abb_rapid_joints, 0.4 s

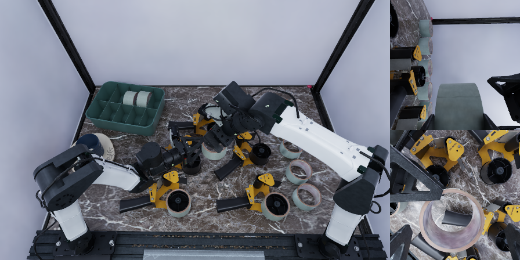R joints 54 108 111 -63 1 0, 292 -38 243, 32 38 -87, 78 -63 1, 94. L joints -51 106 39 66 12 -90, 292 13 177, 49 -87 0, 1 0 100, 48. Camera -121 12 860, 57 3 -82, 2 -100 -2
T_ROB_R: MoveAbsJ [54.0,107.8,111.1,-63.4,1.4,-0.2], vmax, fine, tool0;
T_ROB_R: g_MoveTo 93.5;
T_ROB_L: MoveAbsJ [-50.8,106.4,39.4,66.1,12.0,-89.7], vmax, fine, tool0;
T_ROB_L: g_MoveTo 47.5;

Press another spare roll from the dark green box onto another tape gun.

T_ROB_R: MoveAbsJ [54.3,106.8,107.3,-59.9,0.1,-0.3], vmax, fine, tool0;
T_ROB_R: g_MoveTo 94.5;
T_ROB_L: MoveAbsJ [-50.8,106.7,39.2,65.7,11.0,-89.4], vmax, fine, tool0;
T_ROB_L: g_MoveTo 31.7;
